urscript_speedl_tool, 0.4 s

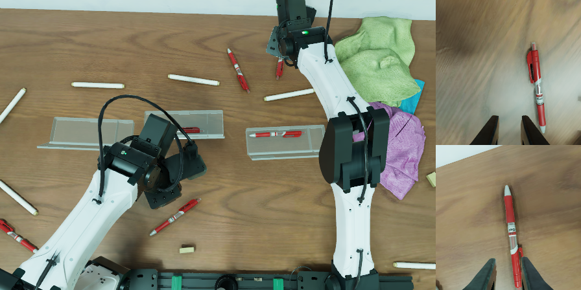R 197 833 556, 10 83 55, 95 9 -30, 18. L -90 803 175, 19 98 8, 45 -2 -89, 17. Camera 930, 2 95 32, 100 -2 0

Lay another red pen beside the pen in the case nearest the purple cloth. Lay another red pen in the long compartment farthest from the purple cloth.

speedl(in_tool([-0.027, 0.002, 0.043, 0.01, -0.01, -0.06]), a=5) # right
rq_move(208) # right
speedl(in_tool([-0.071, 0.081, 0.071, 0.07, 0.06, -0.15]), a=5) # left
rq_move(211) # left
